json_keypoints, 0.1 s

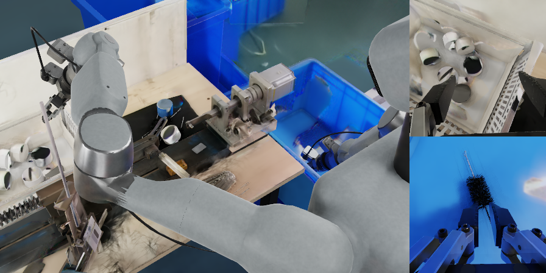R 546 -429 -332, 57 6 -82, 25 -96 10, 16. L 784 317 198, 50 29 -82, 50 -87 0, 74. Camera -205 541 1077, 56 -40 -72, -58 -81 0
{"right": {"points": [478.2, -436.0, -233.2, 541.6, -411.7, -333.7, 550.5, -446.1, -330.0]}, "left": {"points": [724.6, 283.0, 296.5, 807.8, 276.8, 198.3, 760.9, 357.8, 198.1]}}

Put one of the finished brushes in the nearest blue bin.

{"right": {"points": [477.7, -436.1, -232.0, 538.8, -402.4, -333.6, 552.4, -456.5, -327.8]}, "left": {"points": [724.8, 283.1, 296.6, 808.1, 276.4, 198.4, 760.7, 358.3, 198.1]}}
